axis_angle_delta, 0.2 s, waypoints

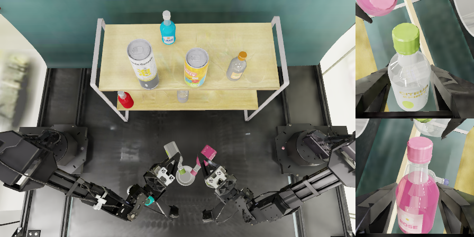R -53 -69 200, 74 65 -15, -4 27 96, 37. L -44 13 194, 75 -65 -14, 9 30 -95, 35. Camera -117 -4 894, 27 2 -96, 0 -100 -2

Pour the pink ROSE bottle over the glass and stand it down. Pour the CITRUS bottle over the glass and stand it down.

right position: -0.3 0.0 0.1; rotation: 0.10 -0.07 0.99 0.7; gripper: 0.0
left position: 0.0 0.1 0.7; rotation: -0.94 0.33 -0.02 1.2; gripper: 0.0
